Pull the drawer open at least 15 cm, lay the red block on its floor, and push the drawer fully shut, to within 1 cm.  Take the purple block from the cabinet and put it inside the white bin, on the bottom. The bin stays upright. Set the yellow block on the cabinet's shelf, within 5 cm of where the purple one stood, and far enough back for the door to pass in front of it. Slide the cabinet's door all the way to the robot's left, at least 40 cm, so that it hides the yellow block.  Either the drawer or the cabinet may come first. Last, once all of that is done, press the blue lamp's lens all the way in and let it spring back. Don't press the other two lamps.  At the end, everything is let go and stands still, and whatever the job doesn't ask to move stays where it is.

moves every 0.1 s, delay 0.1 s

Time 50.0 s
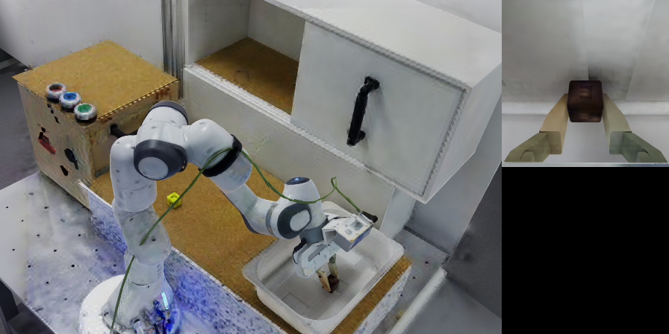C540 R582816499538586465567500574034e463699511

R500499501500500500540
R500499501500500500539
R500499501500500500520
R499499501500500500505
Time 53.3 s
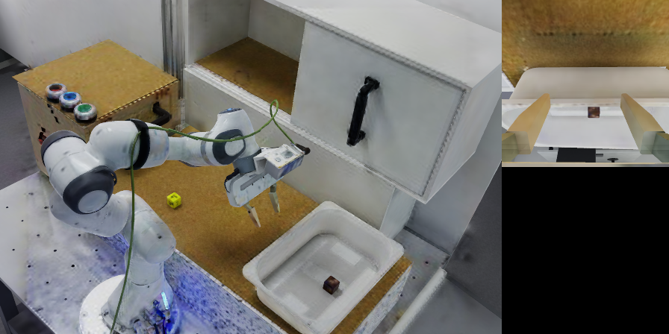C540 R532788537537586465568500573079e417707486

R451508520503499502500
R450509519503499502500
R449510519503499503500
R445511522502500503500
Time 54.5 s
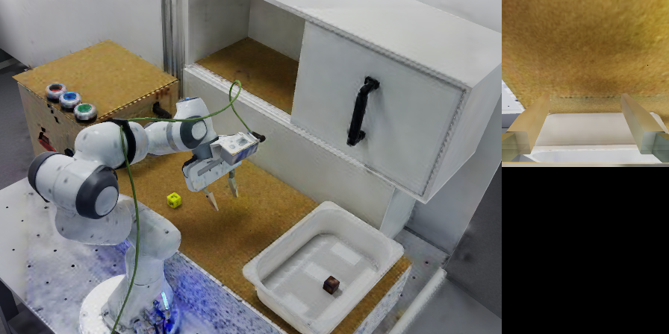C540 R502795558537587467568499573079e417710480

R455510514501499503500
R455511514
R454512515500500504500
R450514518500501504500
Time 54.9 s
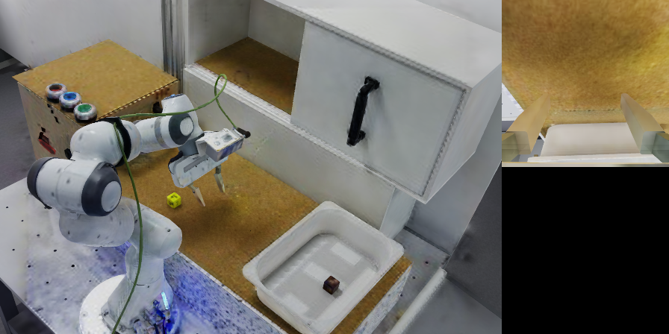C540 R490797565537587469568497574079e419710479

R457513515499501504500
R457513517498501504500e515490508
R455513519498501505500e517488513
R451513523498501506500
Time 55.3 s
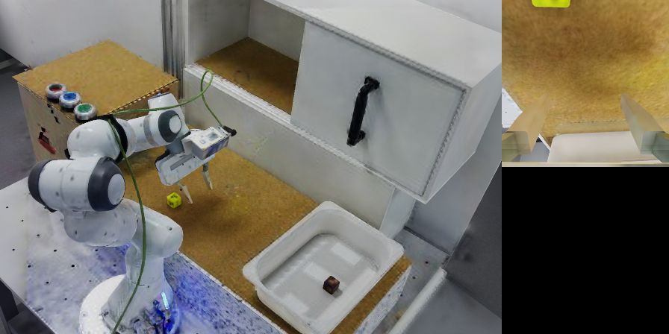C540 R480800570538588470568495573079e420709480

R457511519498501505500
R458510518498501505500
R461510516498501505500
R462509515498501505500
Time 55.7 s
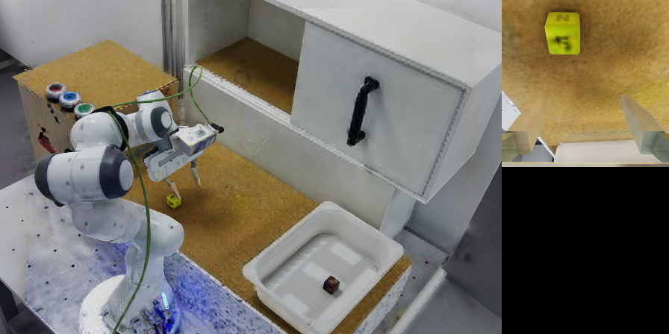C540 R471802576537588470568496573079e424706484

R465509513498501505500
R469508511498501505500
R474507507498501505500
R476506505498500505500
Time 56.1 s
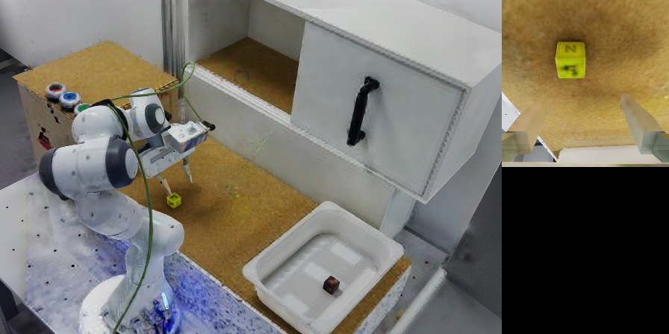C540 R465803580537588470568496573079e425704489

R478506503498500505500
R478506503499501504500
R478506503499501504500
R478506503499501504500
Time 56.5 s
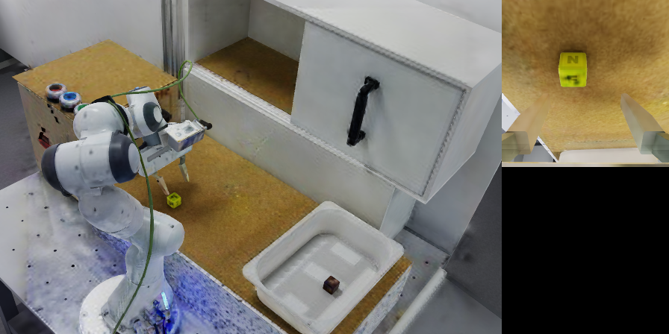C540 R462804582537588470568497573079e426703491

R478506503499501504500
R481505501499501505500
R483505500499501505500
R485504498499500505500
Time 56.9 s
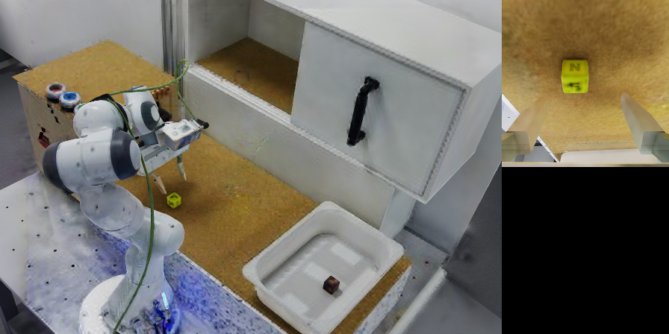C540 R460804583537588470568497573079e426702492

R486504497499500504500
R486504497499500504500
R487504497499501504500
R487504497499501504500
R487504497499501504500
R487504497499501504500
R487504497499500504500
R489503497499500504500
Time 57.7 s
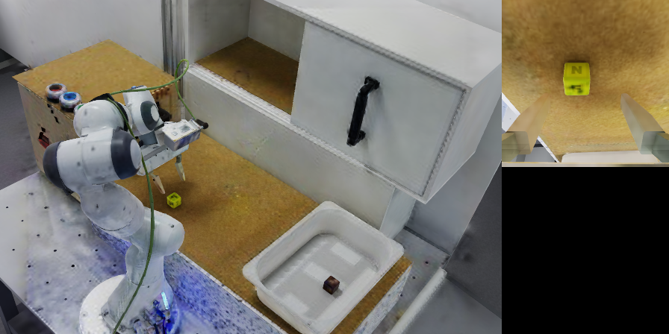C540 R459805584536588470568497573079e426702492

R491503497499500503500
R491503497499500503500
R492503497499500503500
R492503497499500503500
R492503497499500503500
R492503497499500503500
R492503497499500503500
R493502497
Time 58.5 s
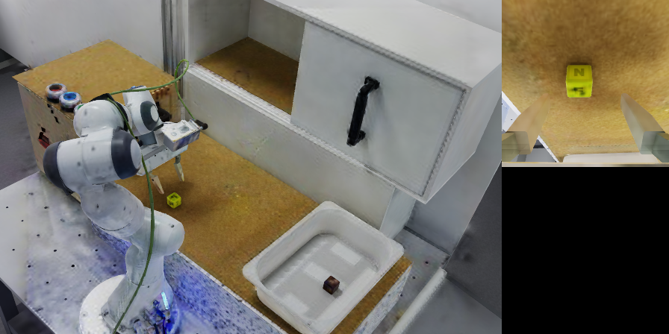C540 R458805583534589470569498573079e426702492

R496501497
R498500497
R499500497
R499500497
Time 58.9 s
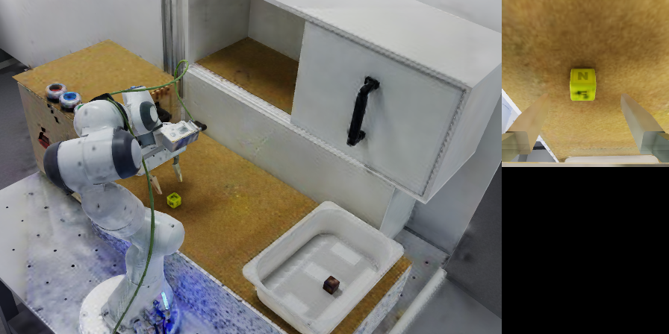C540 R457806583533589469569499573079e427702493

R500500497
R500500497
R500500498
R500500498
R503508495
R506515493
R506515493
R508518493
R509518494
R510517495
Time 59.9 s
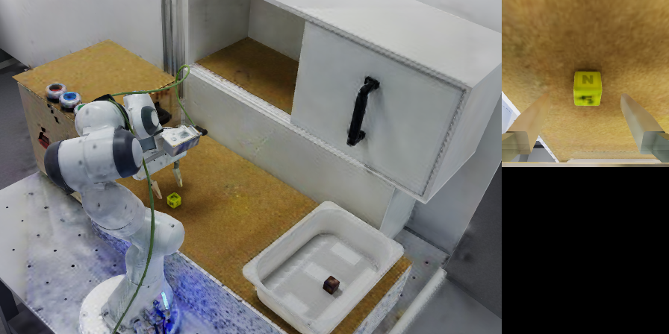C540 R457810581533589468569501573079e427702493

R510516496
R510511497
R510510498
R511509498
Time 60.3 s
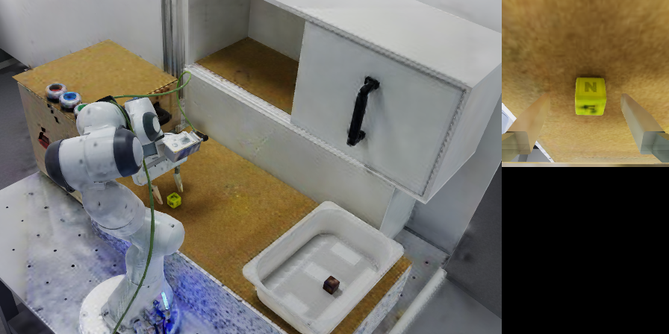C540 R458814579533589468568501573079e427702494

R511510498
R512510498
R512509498
R512506499
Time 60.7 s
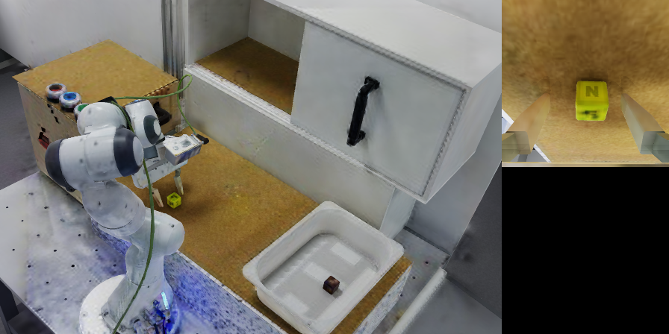C540 R458816579532589468568501573079e427702494

R511504500
R510502501
R510502501
R510502501
R510502501
R510502501
R510502501
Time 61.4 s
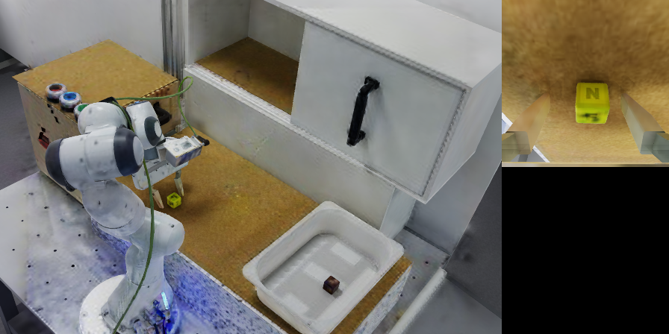C540 R459817578532589468568501573079e427701494

R510501501
R508500500
R505500500
R503499500
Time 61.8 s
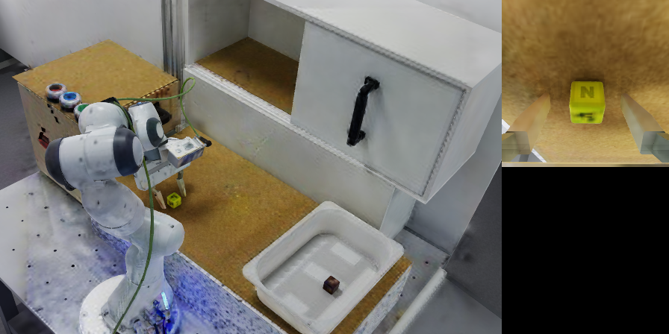C540 R460817579532589469569501572079e427701494

R503499501
R503499501
R503499501
R502499500
R502499500
R502499500
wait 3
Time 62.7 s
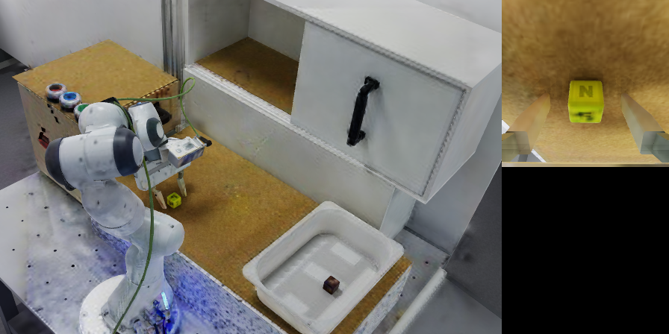C540 R461817579533589469568500573079e427701494

hold
hold
hold
R500500500500500500460
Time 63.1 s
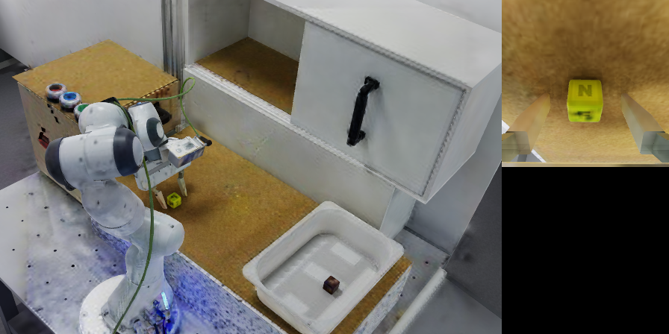C540 R461817579533589469568500573079e427701494

R500500500500500500460
R500500500500500500460
R500500500500500500460
R500500500500500500466
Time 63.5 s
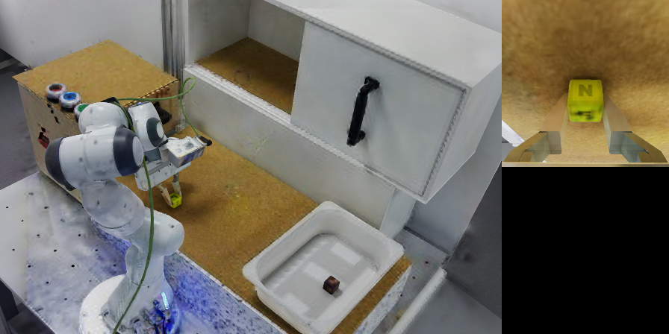C540 R461817579533589469568500573034e427701494

R500500500500500500467
R500500500500500500467
R500488500
R500475501
R505457509500496500490
R510440516500491500490
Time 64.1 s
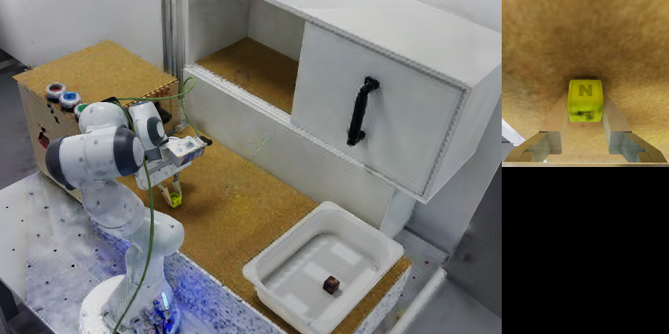C540 R462814579533589468568501573034e427702494

R518432528500483500490
R524430536501478499490
R527433541501474499490
R528436542500473500490
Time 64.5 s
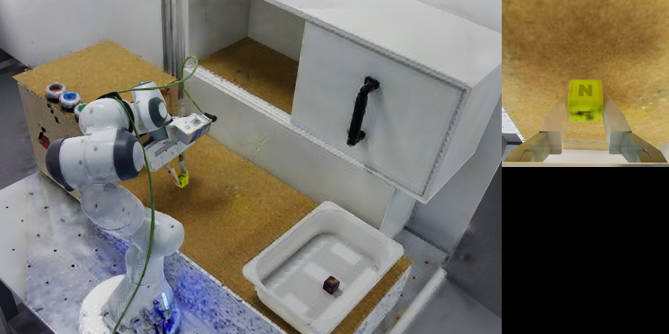C540 R469797591539589477553499585034e428702493

R528438543499473500490
R528440544498473500490
R528442547498472500490
R528445550498472501490
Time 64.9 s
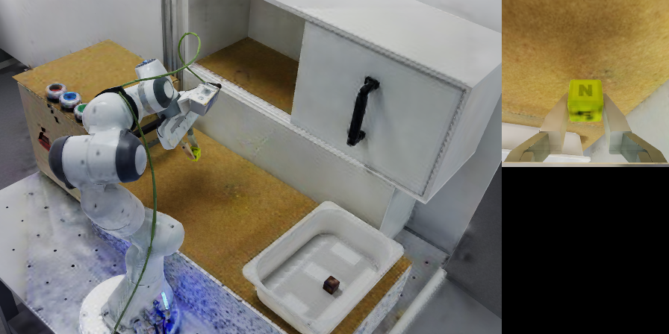C540 R477781601544589488530498595034e430701493

R528446553498472501490
R529447555498472501490
R528447556498472501490
R528446556498472501490
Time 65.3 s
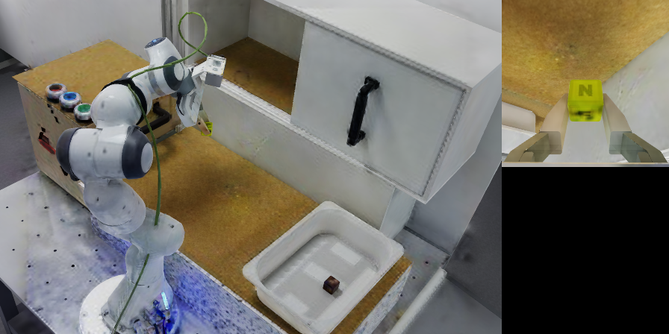C540 R488763617546589502498498600034e434699498

R527448559498472501490
R526450561498472500490
R521461561498475500490
R516471559498477501490
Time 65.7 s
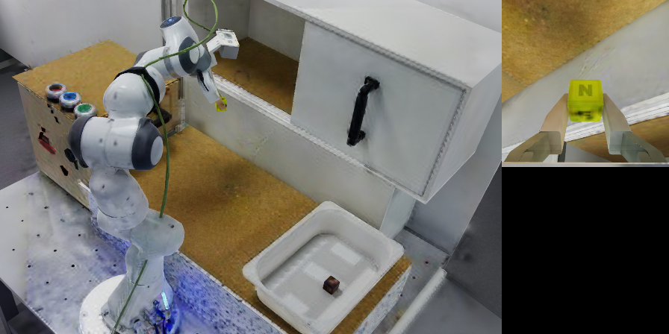C540 R498749631545588514471499596034e439698506

R511479557498479501490
R504486544499485502490
R502491544499485503490
R500494546500484503490
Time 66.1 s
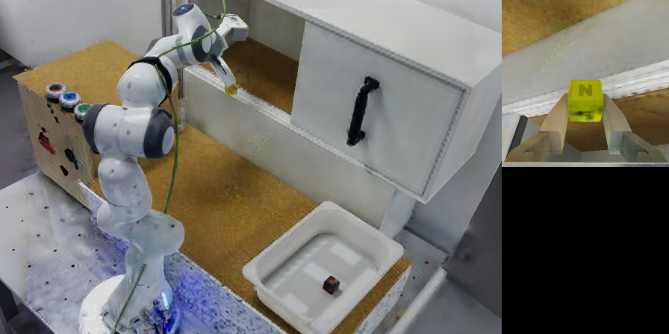C540 R504745644544588520456502590034e444697516

R501494552500482504490
R498495543500486504490
R498498545500486504490
R498501548500484504490
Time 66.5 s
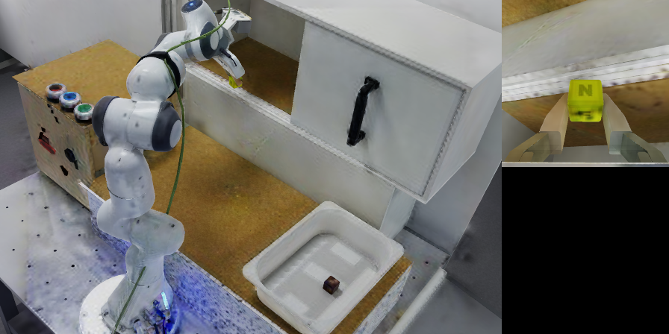C540 R507745655541588525444503583034e448698524

R498502553500482504490
R497501543501485504490
R497503542501486504490
R497504539501487504490
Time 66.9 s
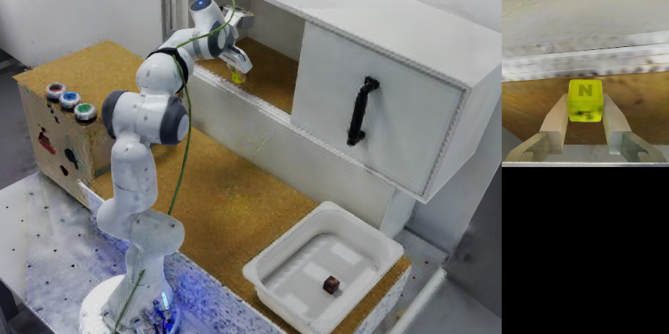C540 R509747666537588530432503574034e451699533

R496504537501487504490
R496506531501491504490
R495508525501494504490
R494507520501496504490
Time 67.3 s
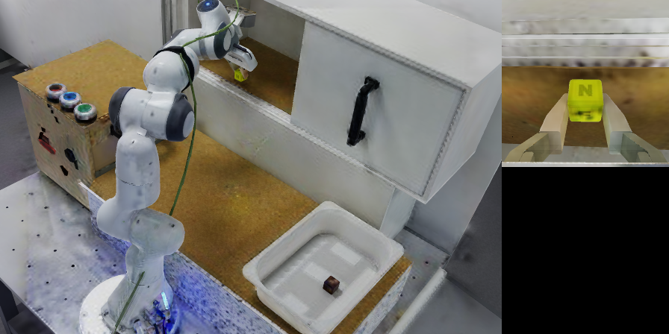C540 R511751674534588533426503568034e453701538

R493504515501497504490
R492502512501498503490
R492501511501498503490
R492502510502498503490
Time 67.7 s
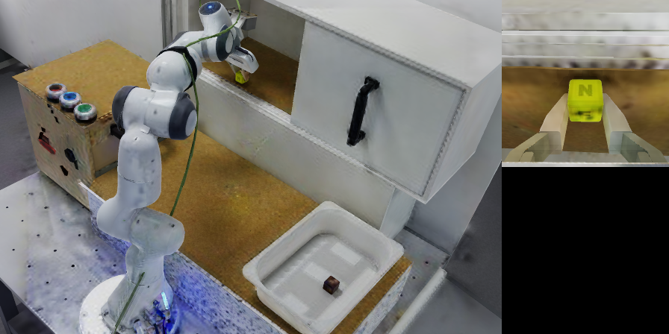C540 R512754676533589532426503567034e454702541

R493503510502498503490
R493504509501498503490
R492503507501498503490
R491500506501498503490
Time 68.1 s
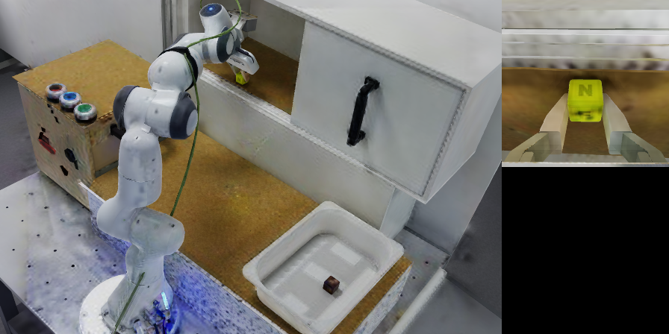C540 R512756677533588533426503567034e455702542

R491500505501498503490
R491500505501498503490
R491500505501498503490
R491500505501498503490
R491500505501498503490
R491500504501499503490
R493500503
R494500503
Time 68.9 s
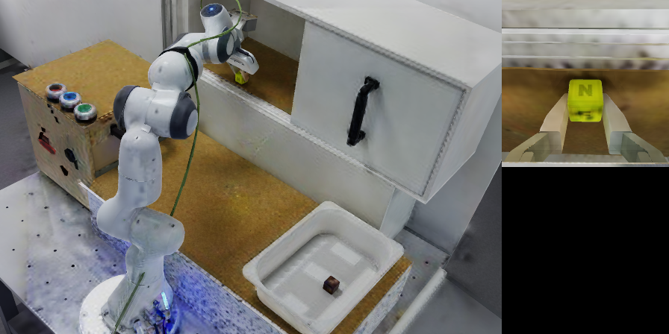C540 R511756678531589534425501566034e455702542

R494500502
R495500502
R495500502
R495500502
R495500502
R495500502
R495500502
R496500502
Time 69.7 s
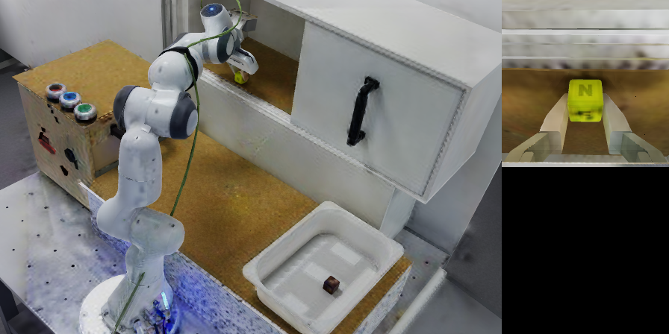C540 R511756678531589534425500566034e455702542

R497500501
hold
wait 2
R500499500499500501540
R500499500499500501540
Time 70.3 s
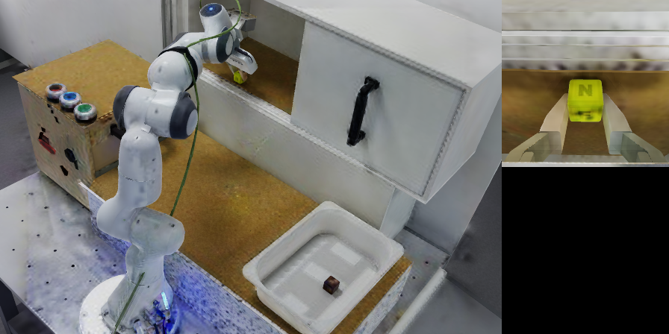C540 R510756679530589535425500566039e455702542

R500499500499500500540
R501497499499500500520
R501495499499500500505
R502494499
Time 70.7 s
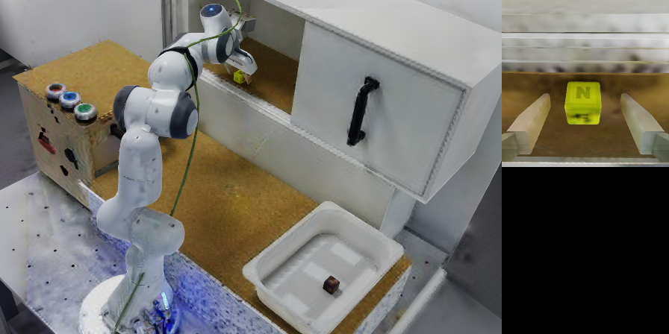C540 R509756679530589534425500566079e455702543

R497484493
R492475488
R487466474500500499500
R484458461
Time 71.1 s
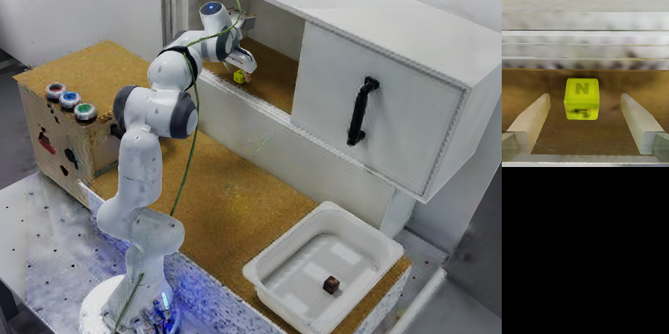C540 R509754679530589534425500566079e454702542

R488462447501501498500
R492470437502502497500
R495480432502502497500
R499488430502502496500
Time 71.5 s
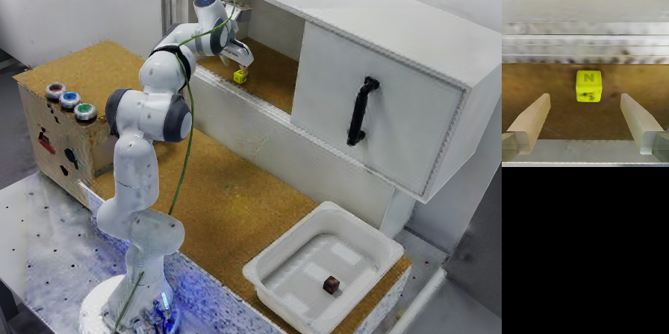C540 R505743668531588536425500566079e450699531

R503490430503502496500
R504491432504502495500
R504493444503502496500
R506492445503501495500
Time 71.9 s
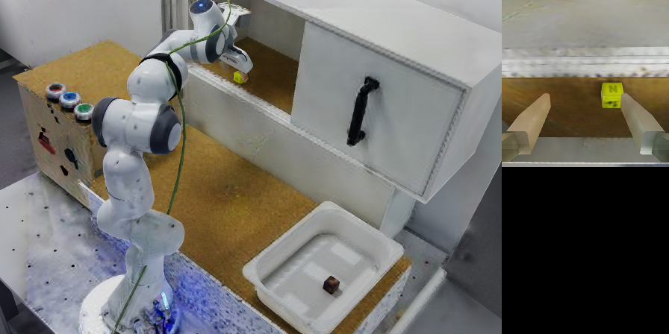C540 R506740653533587537426499567079e446697517

R508492445503501495500
R512491442504502494500
R510492450503502495500
R514491449503502494500
